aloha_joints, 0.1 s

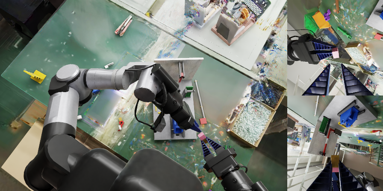R joints 13 -36 -9 -133 -86 60 23, 312 -128 238, 49 72 -49, -87 40 -28, 16. L joints -55 45 -39 -112 91 61 -116, 326 -79 284, -6 -76 -64, 60 49 -64, 27. Camera 118 25 1130, 24 15 -96, 53 -85 0
[-0.961, 0.791, -0.688, -1.957, 1.580, 1.060, -2.018, 0.26, 0.222, -0.627, -0.165, -2.318, -1.497, 1.047, 0.396, 0.15]

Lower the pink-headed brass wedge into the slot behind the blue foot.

[-0.918, 0.792, -0.670, -1.931, 1.654, 1.065, -1.722, 0.27, 0.232, -0.660, -0.155, -2.248, -1.632, 1.134, 0.418, 0.00]
